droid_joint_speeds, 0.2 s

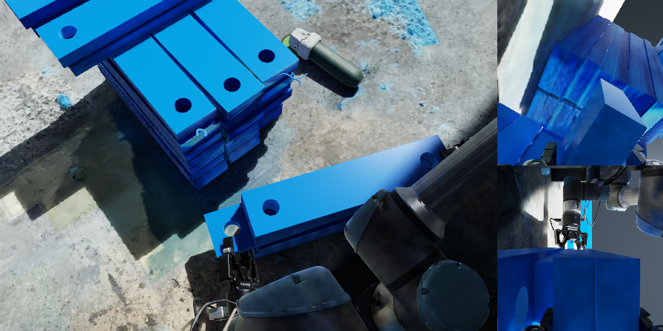R joints 0 -34 89 -56 -73 -90, 213 -623 175, 28 96 0, 0 0 100, 69. L joints -6 -36 136 -100 20 -120, 341 -100 122, 90 -44 0, 22 44 87, 65. Camera 121 13 1100, 34 -24 -91, -57 -82 0

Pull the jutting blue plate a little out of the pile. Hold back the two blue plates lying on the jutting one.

[0.00, 0.00, 0.00, 0.00, 0.00, 0.00, 0.68, -0.01, 0.03, 0.03, -0.12, -0.03, 0.19, 0.26]
